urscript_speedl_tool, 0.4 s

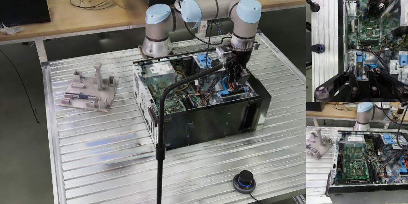R 310 827 1033, 0 100 0, -29 0 96, 38. Camera 1030, 0 67 75, 100 -1 0

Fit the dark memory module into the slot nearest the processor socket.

speedl(in_tool([0.105, 0.056, -0.112, -0.01, 0.00, 0.09]), a=5)
rq_move(178)
